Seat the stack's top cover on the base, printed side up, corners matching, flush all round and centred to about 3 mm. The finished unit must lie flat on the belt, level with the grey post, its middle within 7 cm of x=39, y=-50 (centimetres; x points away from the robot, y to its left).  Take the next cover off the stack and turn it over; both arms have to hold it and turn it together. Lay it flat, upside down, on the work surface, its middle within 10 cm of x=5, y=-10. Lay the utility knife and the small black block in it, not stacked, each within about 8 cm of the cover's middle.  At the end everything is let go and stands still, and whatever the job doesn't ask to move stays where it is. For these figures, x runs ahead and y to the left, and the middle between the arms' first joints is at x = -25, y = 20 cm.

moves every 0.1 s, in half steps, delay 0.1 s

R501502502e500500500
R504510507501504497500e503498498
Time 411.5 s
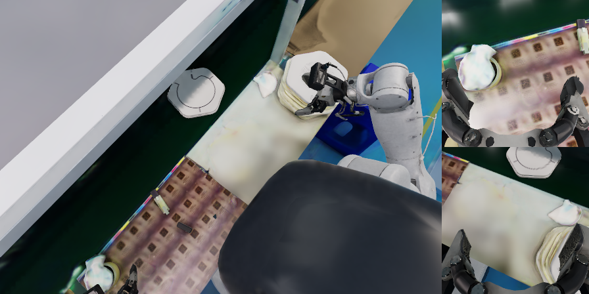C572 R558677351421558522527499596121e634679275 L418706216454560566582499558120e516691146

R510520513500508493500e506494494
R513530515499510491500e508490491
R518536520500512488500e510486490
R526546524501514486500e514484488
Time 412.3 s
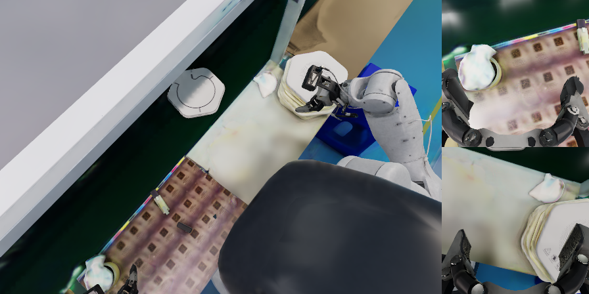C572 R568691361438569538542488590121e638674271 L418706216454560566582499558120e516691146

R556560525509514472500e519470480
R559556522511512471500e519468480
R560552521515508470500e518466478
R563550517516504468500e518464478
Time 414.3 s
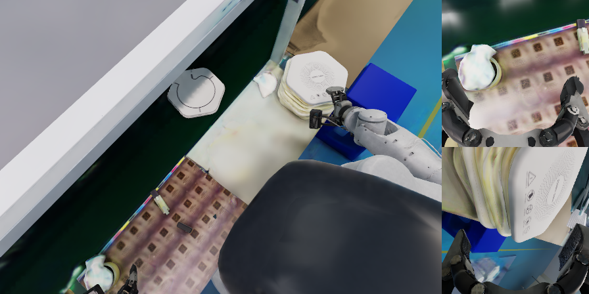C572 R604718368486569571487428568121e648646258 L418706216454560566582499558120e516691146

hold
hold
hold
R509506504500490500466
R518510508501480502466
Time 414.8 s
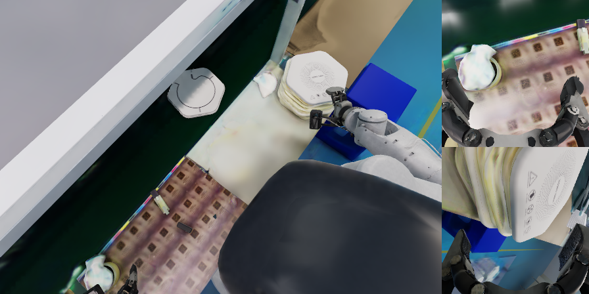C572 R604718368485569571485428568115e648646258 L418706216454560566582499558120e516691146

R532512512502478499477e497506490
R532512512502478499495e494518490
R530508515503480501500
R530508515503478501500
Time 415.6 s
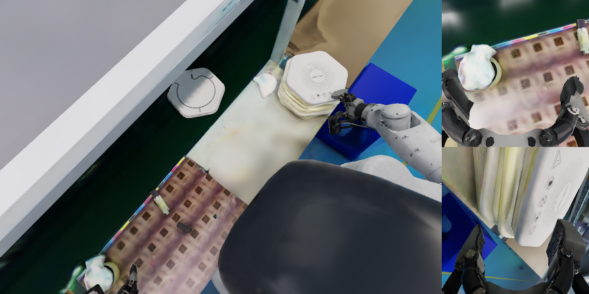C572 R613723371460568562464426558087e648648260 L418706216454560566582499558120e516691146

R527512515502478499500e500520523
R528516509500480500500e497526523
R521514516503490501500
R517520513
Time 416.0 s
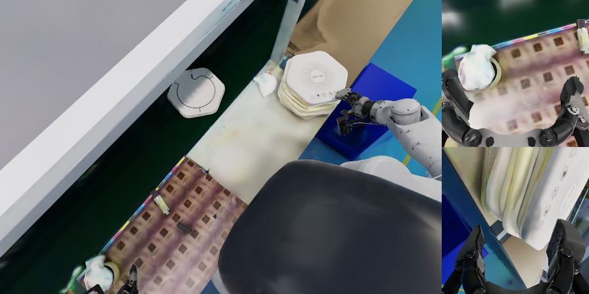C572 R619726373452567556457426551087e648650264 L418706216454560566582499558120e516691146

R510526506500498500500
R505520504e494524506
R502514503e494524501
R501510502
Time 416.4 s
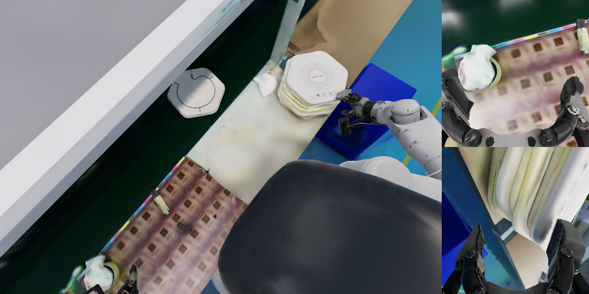C572 R621730374451567556455426550087e647653267 L418706216454560566582499558120e516691146

R507508496
R510508490
R515506482
R518506478
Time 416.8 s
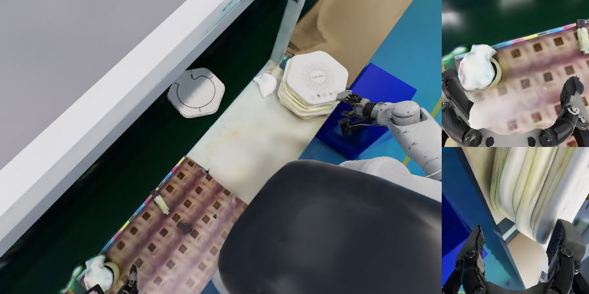C572 R622731373451566556456425550087e647654266 L418706216454560566582499558120e516691146

R514506485
R514504485
R516502484
R517502486e495508484
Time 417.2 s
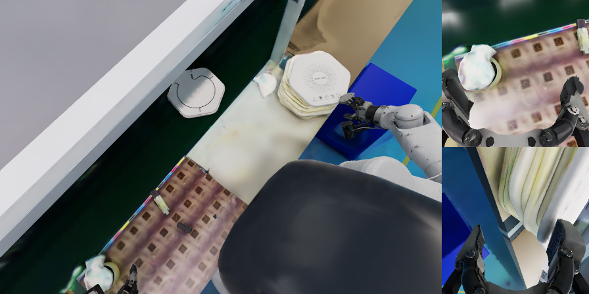C572 R624731370451566556456425550087e647654263 L418706216454560566582499558120e516691146

R515502487e495512487
R514502488
R514502488
R511502491
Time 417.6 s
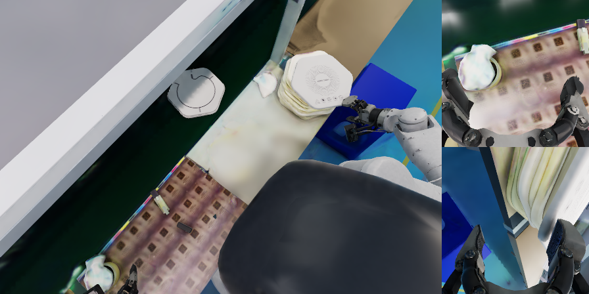C572 R626731367451567556456425550087e646654261 L418706216454560566582499558120e516691146

R511502491
R511502491
R513502490
R511500491
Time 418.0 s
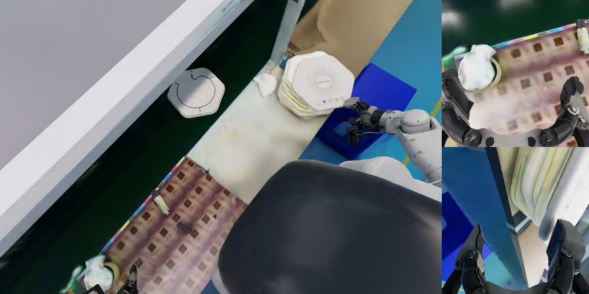C572 R628731366451567556456426550087e646654260 L418706216454560566582499558120e516691146

R509500492e495510491
R507500496e493514492
R501482502514500513500
R499466503526500524500
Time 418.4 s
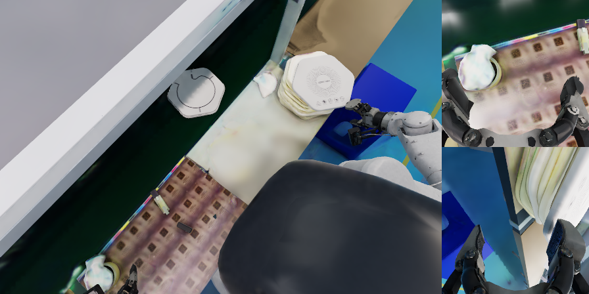C572 R629731364450565557456424549087e645655258 L418706216454560566582499558120e516691146

R505480501516502516500
R504494502505502504500
R500496504
R499498503
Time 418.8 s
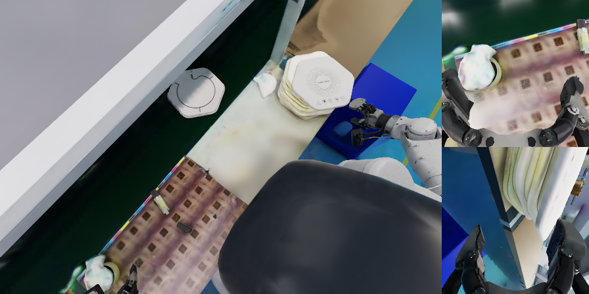C572 R629728364445556562463417542087e643659255 L418706216454560566582499558120e516691146

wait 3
R492480509514500513460
R487464517527500523460
R490480515525502523460
R493496511517502518470
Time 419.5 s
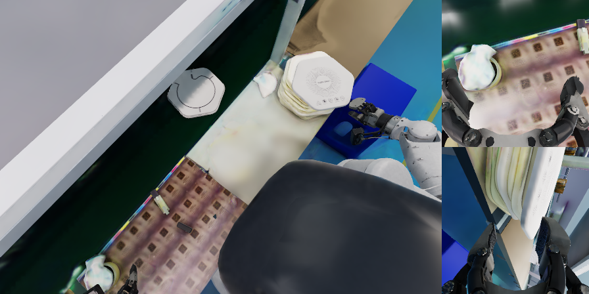C572 R628723366440542568471409531049e642663255 L418706216454560566582499558120e516691146

R492502509513502515481
R492504507512502514492
R493504504511500512500
R493506504510500510500
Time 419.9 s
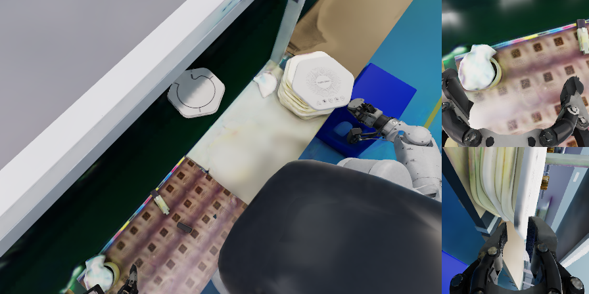C572 R626722368436528572481404521025e638669257 L418706216454560566582499558120e516691146

R494504506510500510500
R492504507509500511500
R492504507509500511500
R494502506508500509500
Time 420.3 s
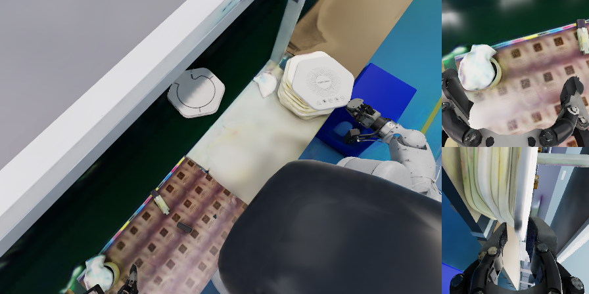C572 R625723369435518574488402513025e636674259 L418706216454560566582499558120e516691146

R494502506509500508500
R492500507509500508500
R492500507509500511500
R492498507510500510500
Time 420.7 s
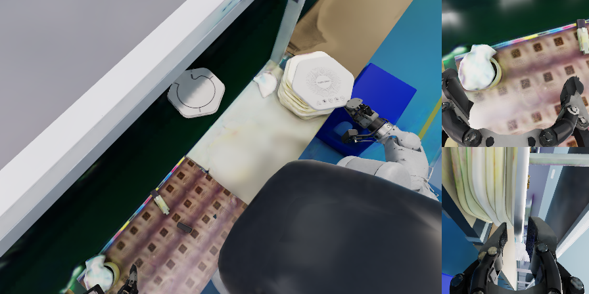C572 R624722370434509574494400507025e634678261 L418706216454560566582499558120e516691146

R492500507510500510500
R492500507508500509500
R496502505505500504500
hold
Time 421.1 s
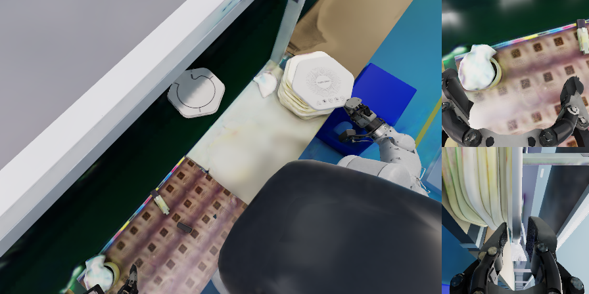C572 R623722371434500575500400500025e631681264 L418706216454560566582499558120e516691146

hold
hold
hold
R498500501498500501475
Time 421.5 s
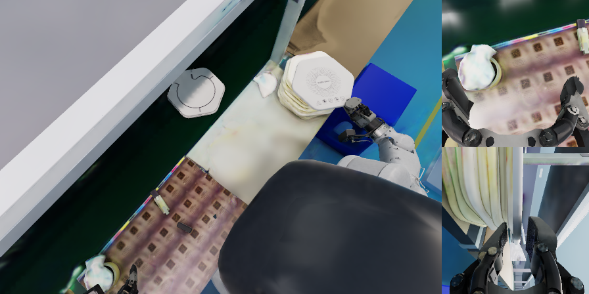C572 R623722371434500575500400500025e631682265 L418706216454560566582499558120e516691146

R500498500498500501475
R500498500500500500487
R500498500500500500490
R491486501500500500490
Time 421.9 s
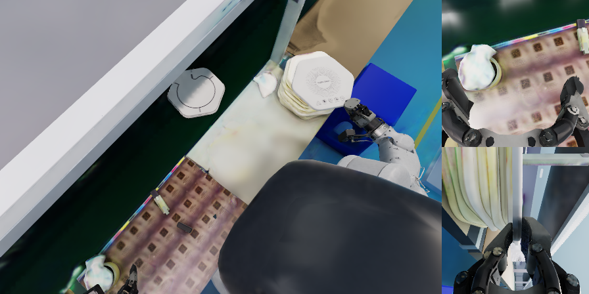C572 R623722371434500575500400500010e631681264 L418706216454560566582499558120e516691146

R481474499500500500490
R475470496
R475468496
R464460498
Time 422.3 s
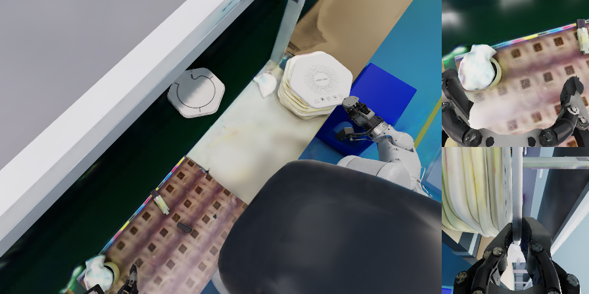C572 R619718372434500575500400500010e632680260 L418706216454560566582499558120e516691146

R452452497
R434442497
R421436495
R415432493
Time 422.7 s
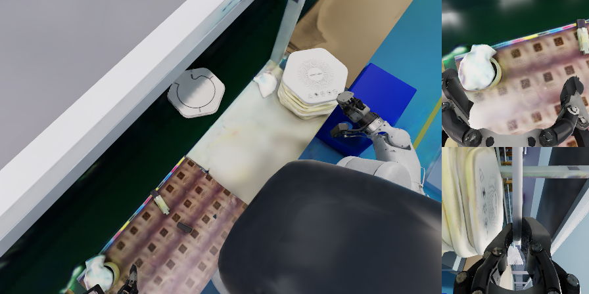C572 R608708372434500575500400500010e632677253 L418706216454560566582499558120e516691146

R415434493e504476467
R415434493e506478474
R414436492
R415434493
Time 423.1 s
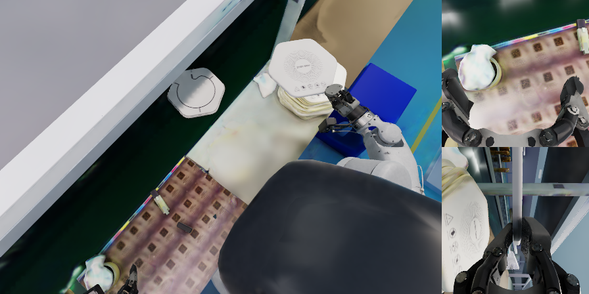C572 R592695371434500575500400500010e632674247 L418706216454560566582499558120e516691146

R415434493
R415434493
R414432494
R449458495
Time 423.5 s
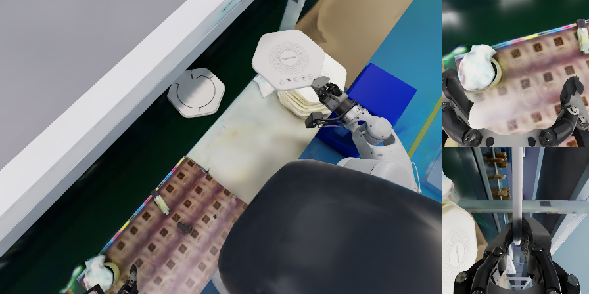C572 R575682371434501575500400501010e632673245 L418706216454560566582499558120e516691146

R479480496
hold
hold
R496506505498502501490e497506502
R485526513496504505490e490520510
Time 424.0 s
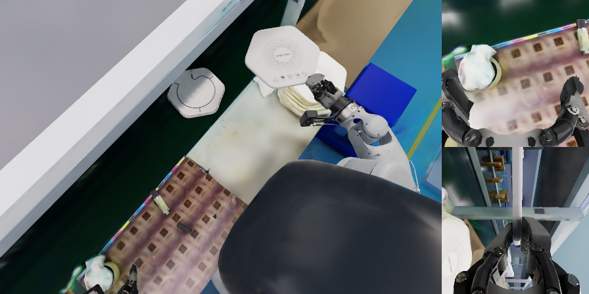C572 R571679370434500575500400501010e631674246 L418706216454560566582499558120e516691146

R466552524492506509490e481538523
R444578535484508512490e471552538
R413596537479506512490e460564551
R381604534481504511490e450570561
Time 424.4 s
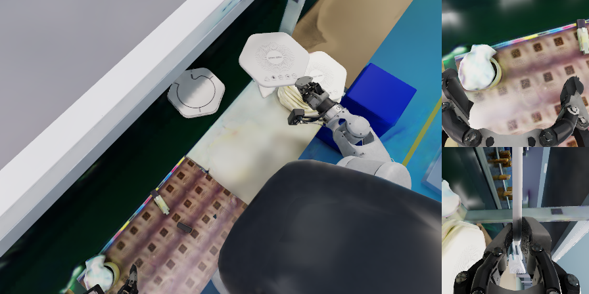C572 R563691376438503578506401509010e627681251 L418706216454560566582499558120e516691146

R351606526481500507490e442570571
R326598515482496501490e434564577
R313580504486492496490e430556582
R311560493492490491490e426546584
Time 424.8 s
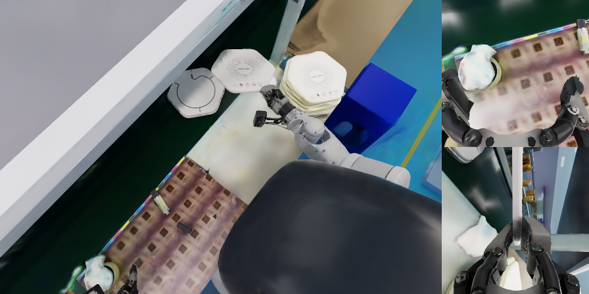C572 R534713380439513578507403522010e616694265 L418706216454560566582499558120e516691146

R321542486501488486490e427536581
R338526483506488483490e431524577
R363514482511490482490e439516570
R391500487512492484490e448508558
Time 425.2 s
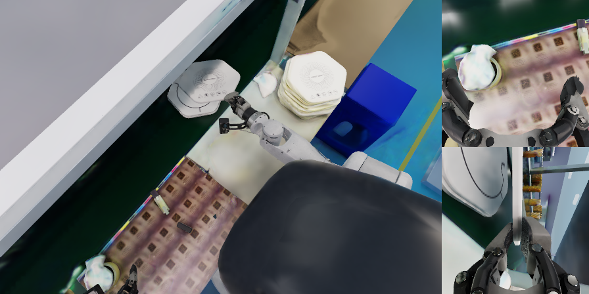C572 R501722378436520574495403522010e602701280 L418706216454560566582499558120e516691146

R422496489511494487490e461504544
R454492496509496492490e477500527
R481498499e491500512
R497500502
